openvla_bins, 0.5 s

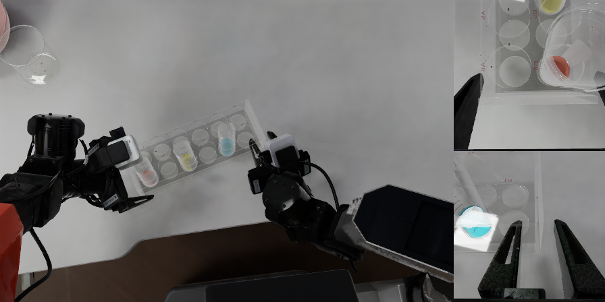R 63 -17 925, -34 -71 61, 93 -36 9, 27. L -155 36 903, 65 -6 76, 38 89 -25, 94. Camera 937, 0 -26 -97

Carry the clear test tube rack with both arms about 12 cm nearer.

141 155 96 128 128 128 75 102 131 98 128 128 128 255
